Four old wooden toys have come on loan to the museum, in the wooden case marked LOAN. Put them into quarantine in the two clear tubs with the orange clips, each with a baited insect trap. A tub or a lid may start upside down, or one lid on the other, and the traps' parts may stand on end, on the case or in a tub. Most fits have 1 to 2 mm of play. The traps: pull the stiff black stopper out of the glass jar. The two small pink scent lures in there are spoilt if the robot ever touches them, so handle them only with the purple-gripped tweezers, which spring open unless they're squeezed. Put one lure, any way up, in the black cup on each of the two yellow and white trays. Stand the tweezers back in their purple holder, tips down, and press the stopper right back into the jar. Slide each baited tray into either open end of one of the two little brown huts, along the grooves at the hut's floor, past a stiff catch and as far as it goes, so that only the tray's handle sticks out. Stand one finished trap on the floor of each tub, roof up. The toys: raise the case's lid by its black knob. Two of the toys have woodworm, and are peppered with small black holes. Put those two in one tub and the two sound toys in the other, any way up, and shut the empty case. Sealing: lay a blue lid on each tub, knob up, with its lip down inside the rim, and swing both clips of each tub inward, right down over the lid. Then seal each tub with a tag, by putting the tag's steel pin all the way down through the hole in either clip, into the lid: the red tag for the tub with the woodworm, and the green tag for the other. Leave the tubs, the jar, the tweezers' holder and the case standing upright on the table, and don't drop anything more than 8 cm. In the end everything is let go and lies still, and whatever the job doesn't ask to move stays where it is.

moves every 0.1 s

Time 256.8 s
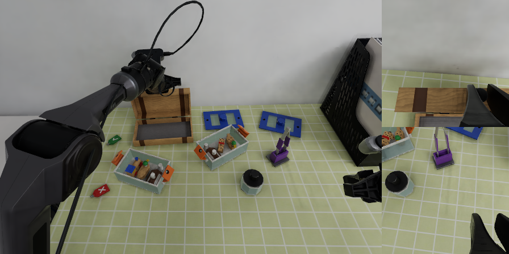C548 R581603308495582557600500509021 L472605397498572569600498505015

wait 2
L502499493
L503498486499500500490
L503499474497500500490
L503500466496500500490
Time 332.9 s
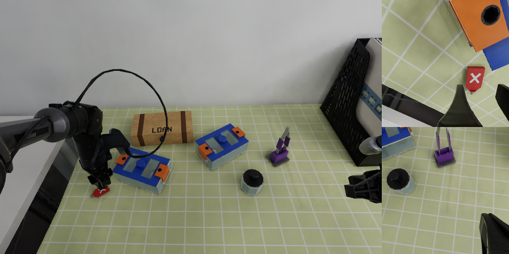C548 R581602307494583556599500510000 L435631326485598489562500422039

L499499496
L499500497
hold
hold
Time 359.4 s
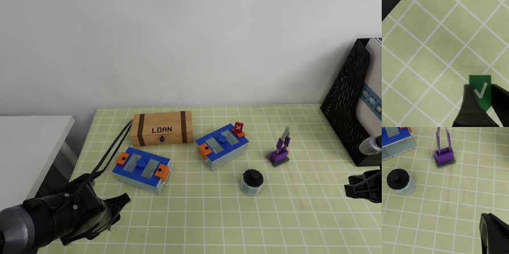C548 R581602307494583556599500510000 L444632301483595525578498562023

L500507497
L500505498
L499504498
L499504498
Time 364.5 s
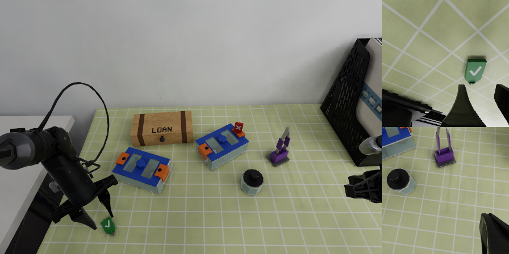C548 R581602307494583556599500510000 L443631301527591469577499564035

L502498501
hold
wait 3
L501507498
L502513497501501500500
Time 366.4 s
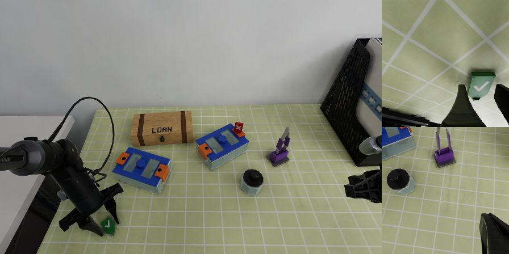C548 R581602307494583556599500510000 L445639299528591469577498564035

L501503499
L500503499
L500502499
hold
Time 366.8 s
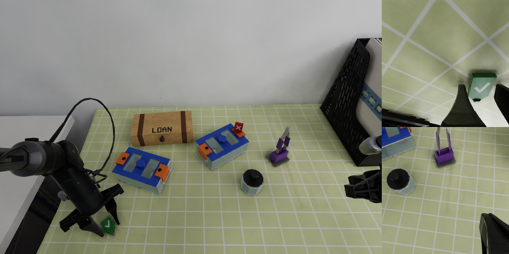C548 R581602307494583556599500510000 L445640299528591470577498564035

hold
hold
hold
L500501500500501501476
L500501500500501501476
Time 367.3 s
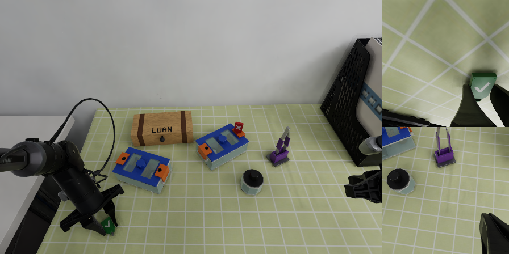C548 R581602307494583556599500510000 L445640299527591470577498564024

L500501500500500501487
L499500500500500500489
L499500500500500500489
L499501500500500500489
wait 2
L499489500
L499478499
L499464500506496500490
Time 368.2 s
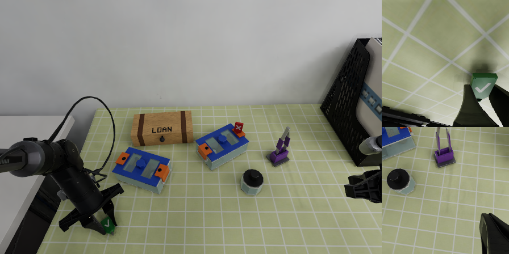C548 R581602307494583556599500510000 L445637299527592471577497563023

L499454501512491500490
L499452502517489502490
L500456500518489502490
L502461501519491503490
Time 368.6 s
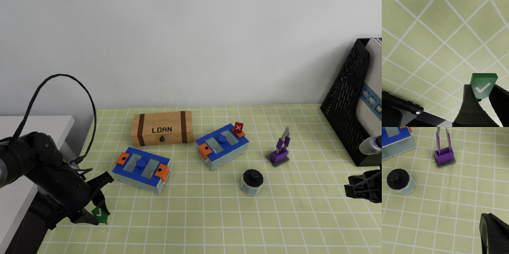C548 R581602307494583556599500510000 L444623301526596492571486569023

L503464504520492503490
L506472512522495502490
L509478519523499502490
L513485528524503501490
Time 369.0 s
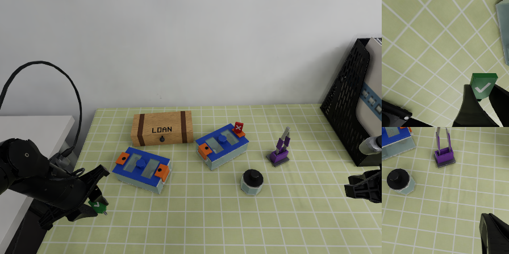C548 R581602307494583556599500510000 L446615304523596515570473566023

L516488534524505500490
L518491538525507499490
L519493540525508500490
L518494540525508501490
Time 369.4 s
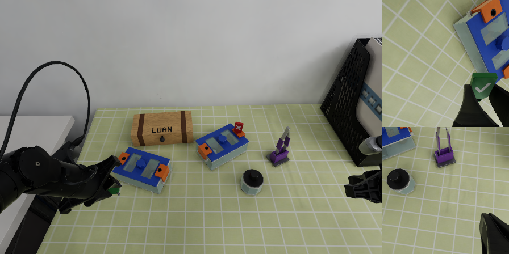C548 R581602307494583556599500510000 L452614315526589537574457552023

L517496541524508503490
L514497539524507505490
L512496538524506506490
L508494536524505508490
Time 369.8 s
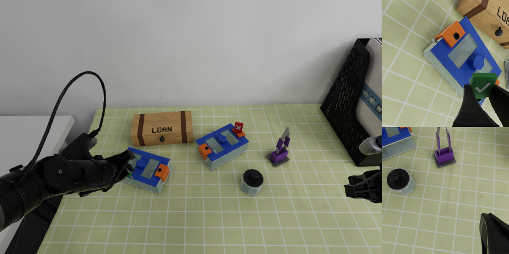C548 R581602307494583556599500510000 L457614326525579556580450533023

L505493534523503510490
L500493530522502512490
L497492527522500514490
L494491523521500516490
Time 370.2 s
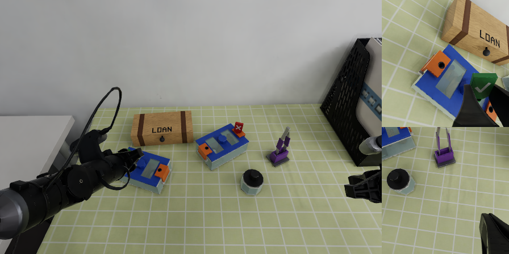C548 R581602307494583556599500510000 L458614334518567572587456519023

L491491520520499517490
L488490517518497518490
L487489514517497518490
L485487510516496519490
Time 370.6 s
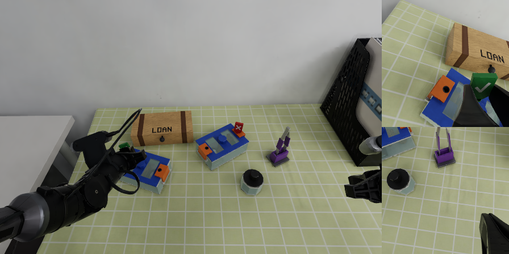C548 R581602307494583556599500510000 L455613339505554584595471513023

L484487507515495520490
L484487505514495521490
L483487503513495521490
L488496503510496515490
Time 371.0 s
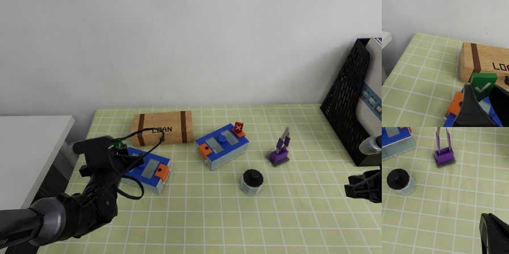C548 R581602307494583556599500510000 L450611340490541591599491514023

L493504503507498509490
L497508503505499504490
L500507503505500501490
L502505504504500500490
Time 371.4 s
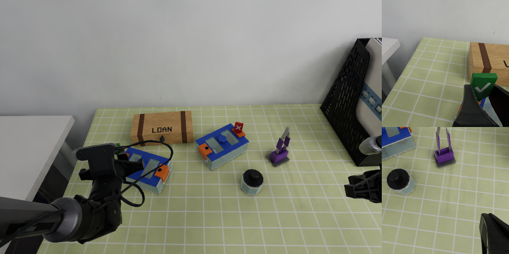C548 R581602307494583556599500510000 L448614340486537592599498516023

L502503504504500500490
L502503504504501501490
L502504503504501501490
L502503503503501500490
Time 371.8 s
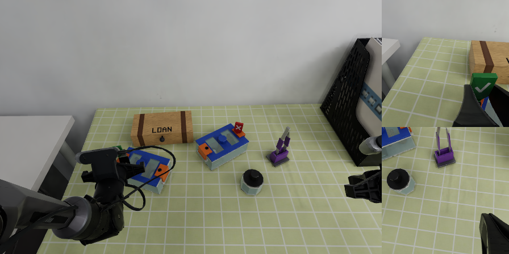C548 R581602307494583556599500510000 L448617340486535593599499516023

L502500503
L502497502
L501496502
L501496502
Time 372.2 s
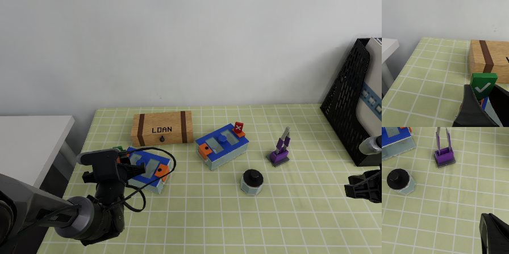C548 R581602307494583556599500510000 L448618340486534593599499515023

L501496502
L501497502
L500498501
L500498501
L500498501
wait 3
L501500501500499500490
L501502501499498499490
L501504501
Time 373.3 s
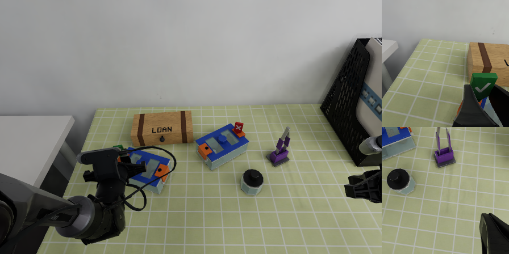C548 R581602307494583556599500510000 L449617341486533593599498516023

L501506500
L501507499
L500506499
L500504500
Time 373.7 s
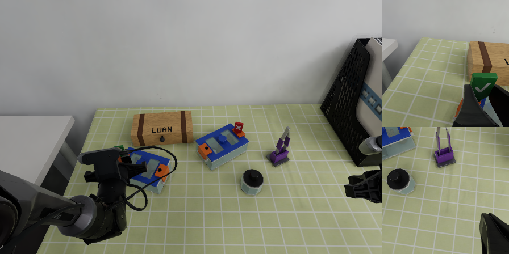C548 R581602307494583556599500510000 L449618341486534593599498516023

L500503500
L500503500
L500504499
L500503499
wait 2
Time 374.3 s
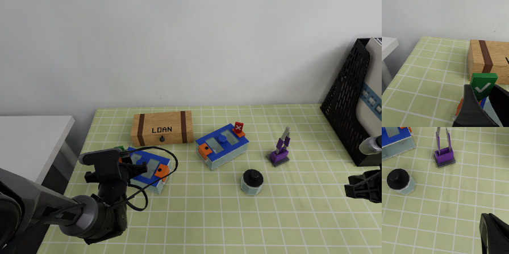C548 R581602307494583556599500510000 L449618341485534593599498516023

L500502500
L500503500
L500504500
L500504500
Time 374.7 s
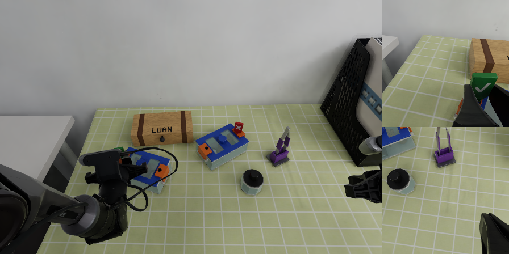C548 R581602307494583556599500510000 L449619341485535593598498517023

L501505500499501500490
L501507499
L501509498497501500490
L500510498497501500490
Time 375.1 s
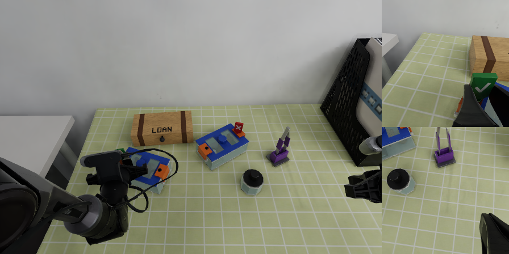C548 R581602307494583556599500510000 L449621341485536592598497517023

L500510497497501500490
L500511497497501500490
L500510496496501500490
L500500500500500500490
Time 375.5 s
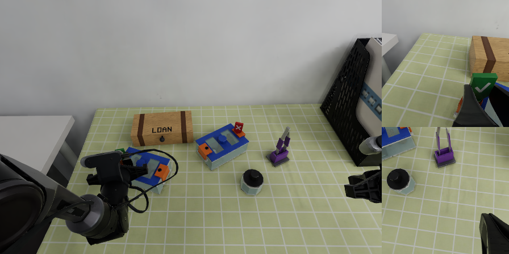C548 R581602307494583556599500510000 L449621341485535593598497517023

hold
hold
hold
L501501500500500500518
L501501500500500500518
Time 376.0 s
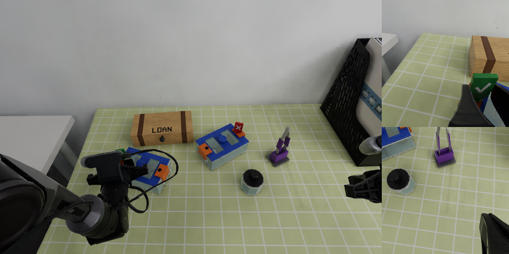C548 R581602307494583556599500510000 L449621341485535593598497517033

L501501500500500500513
hold
hold
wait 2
L501486490
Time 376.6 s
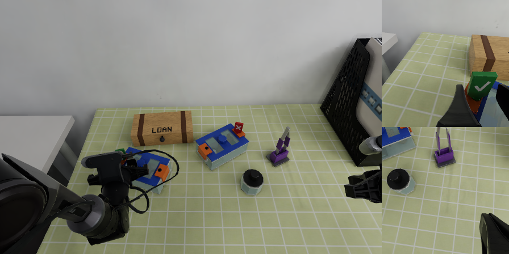C548 R581602307494583556599500510000 L449621341485535593598497517040

L502472480
L507465477497503498500
L510467479494505496500
L518479486491511492500
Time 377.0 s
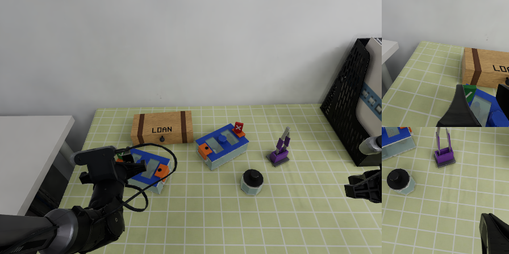C548 R581602307494583556599500510000 L452609336488535593599492515040

L526488493491515490500
L531492496490518489500
L531492496490520490500
L528490491489521492500
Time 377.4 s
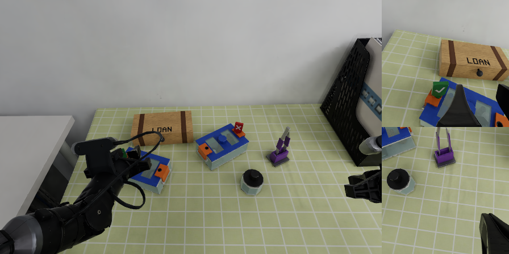C548 R581602307494583556599500510000 L460605334509544589598481499040

L524490486488522494500
L515491478486520499500
L505493471484519503500
L491497465483514509500
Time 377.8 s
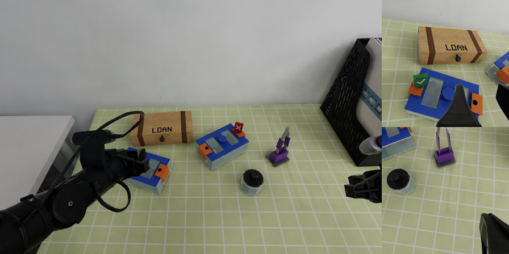C548 R581602307494583556599500510000 L464602328528556578596476483040

L481499462482511512500
L482502472487506511500
L476503473488502512500
L473502474489500511500
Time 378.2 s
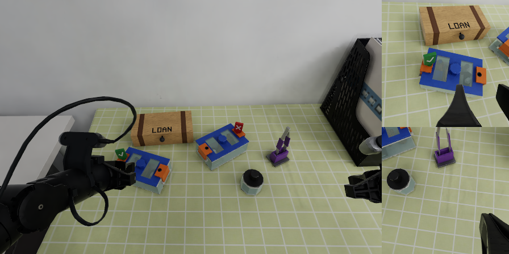C548 R581602307494583556599500510000 L458602319526569567597484479040

L471502474489498511500
L480502482492499508500
L482501485493498507500
L482500486495498507500
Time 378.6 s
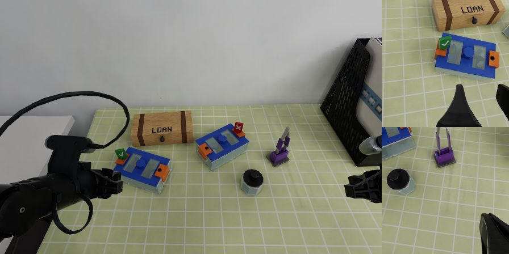C548 R581602307494583556599500510000 L452602314519577561598490482040

L482499486495497506500
L484500487495498506500
L486500489496498505500
L488500490497498504500
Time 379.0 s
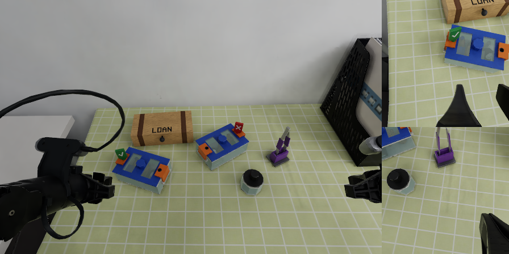C548 R581602307494583556599500510000 L448602311514580559599494484040

L488500491497498504500
L489500491497498504500
L489500491497498504500
L491499492497499503500
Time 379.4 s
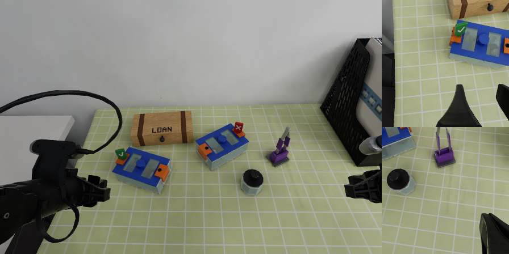C548 R581602307494583556599500510000 L446602310511581557599497486040

L493499494498499502500
L495499495
L496500496
L496500496
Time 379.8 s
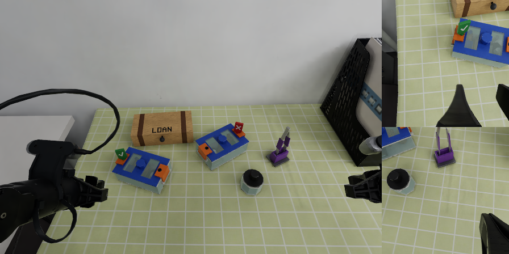C548 R581602307494583556599500510000 L445602309510582557599497487040

L497500496
L498500497
hold
hold
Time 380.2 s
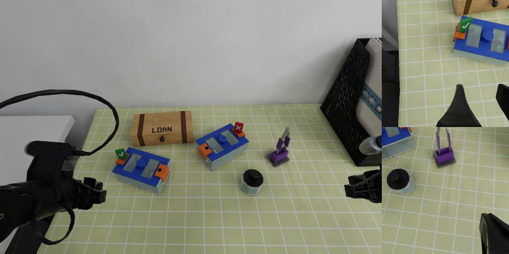C548 R581602307494583556599500510000 L444602308509582556599498487040

hold
hold
R500500500500501500540
R500500500500501500540
R500500500500501500529
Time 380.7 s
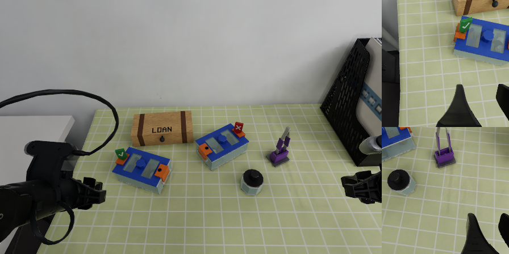C548 R580602307494583556600501509034 L444602308509582556599498487040

R501500500501500499509
hold
hold
hold
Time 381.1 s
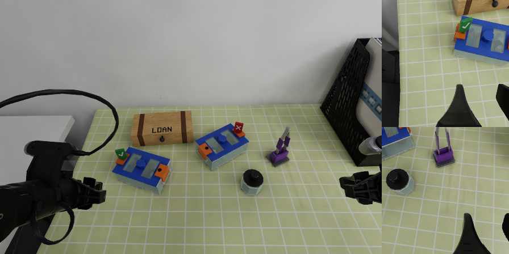C548 R581603307495583556600500509039 L444602308509582556599498487040

hold
hold
hold
hold
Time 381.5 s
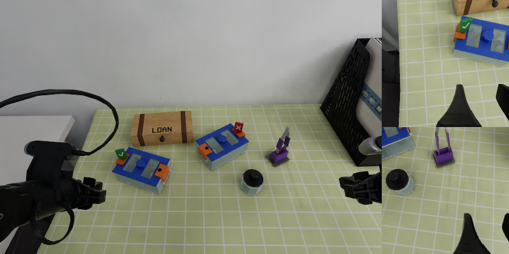C548 R581603307495583556600500509039 L444602308509582556599498487040

hold
hold
hold
hold
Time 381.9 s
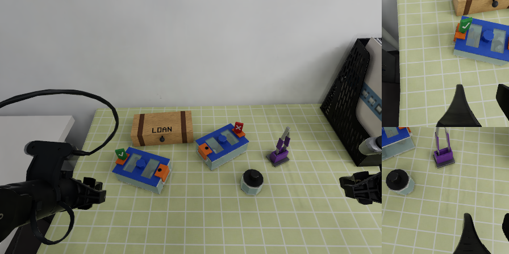C548 R581603307495583556600500509039 L444602308509582556599498487040

hold
hold
hold
hold
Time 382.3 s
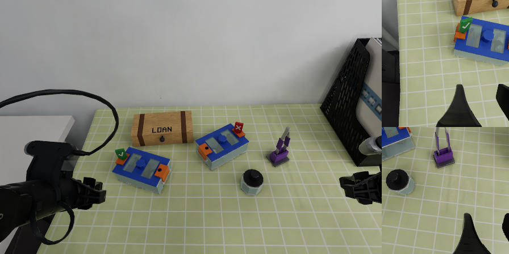C548 R581603307495583556600500509039 L444602308509582556599498487040

hold
hold
hold
hold
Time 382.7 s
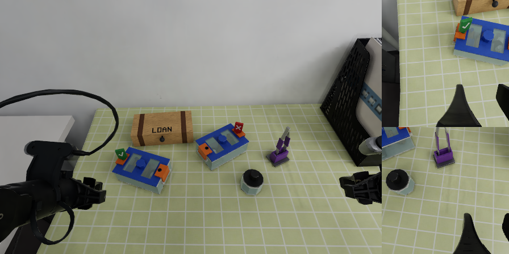C548 R581603307495583556600500509039 L444602308509582556599498487040

done
